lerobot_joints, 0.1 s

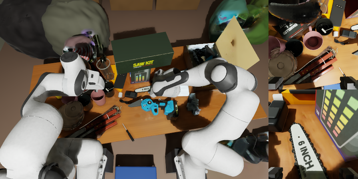R joints -29 48 43 -134 -6 181 -26, 499 -81 33, 11 51 -85, 98 -22 0, 78. L joints -1 -39 -1 -160 -1 120 44, 322 293 315, -2 0 -100, 0 -100 0, 78. Camera -97 20 1119, 47 2 -88, 1 -100 -2
{"right_j1.pos": -29.3, "right_j2.pos": 48.2, "right_j3.pos": 42.6, "right_j4.pos": -133.7, "right_j5.pos": -5.9, "right_j6.pos": 181.0, "right_j7.pos": -26.0, "right_grip.pos": 100, "left_j1.pos": -0.8, "left_j2.pos": -39.2, "left_j3.pos": -0.7, "left_j4.pos": -159.6, "left_j5.pos": -0.5, "left_j6.pos": 119.6, "left_j7.pos": 44.4, "left_grip.pos": 100}

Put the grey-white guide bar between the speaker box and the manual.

{"right_j1.pos": -26.8, "right_j2.pos": 50.3, "right_j3.pos": 40.2, "right_j4.pos": -130.8, "right_j5.pos": -7.3, "right_j6.pos": 178.9, "right_j7.pos": -28.0, "right_grip.pos": 100, "left_j1.pos": -0.8, "left_j2.pos": -39.2, "left_j3.pos": -0.7, "left_j4.pos": -159.6, "left_j5.pos": -0.5, "left_j6.pos": 119.6, "left_j7.pos": 44.4, "left_grip.pos": 100}
